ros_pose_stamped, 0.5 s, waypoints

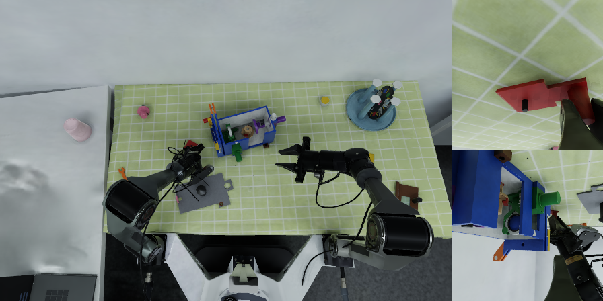R 262 -128 149, 23 83 -51, -97 24 -3, 33. L 317 211 29, 39 31 -87, -61 79 0, 16. Camera -4 -1 999, 33 5 -94, 0 -100 -6
right_pose: {position: {x: 0.2623, y: -0.1278, z: 0.1486}, orientation: {x: -0.540, y: 0.680, z: 0.293, w: 0.399}}
right_gripper: {position: 0.0328}
left_pose: {position: {x: 0.3172, y: 0.2108, z: 0.0294}, orientation: {x: -0.313, y: 0.914, z: 0.085, w: 0.244}}
left_gripper: {position: 0.0164}

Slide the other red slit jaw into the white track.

right_pose: {position: {x: 0.2622, y: -0.1275, z: 0.1486}, orientation: {x: -0.541, y: 0.679, z: 0.293, w: 0.400}}
right_gripper: {position: 0.0331}
left_pose: {position: {x: 0.3167, y: 0.2039, z: 0.0748}, orientation: {x: -0.331, y: 0.909, z: 0.054, w: 0.248}}
left_gripper: {position: 0.0017}
